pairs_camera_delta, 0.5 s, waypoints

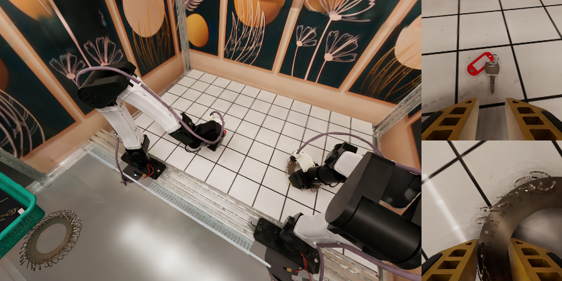R 331 145 667, -23 27 93, 87 -38 32, 29. L 24 -12 765, 44 -7 90, 81 47 -36, 25. Camera 637, 0 -62 -79

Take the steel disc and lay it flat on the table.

R: position x=-2 y=+3 z=+0 rotation rx=-1.6 ry=-0.1 rz=+0.5 grip=-29 | L: position x=+1 y=-1 z=+3 rotation rx=+0.6 ry=-0.3 rz=-0.4 grip=-1
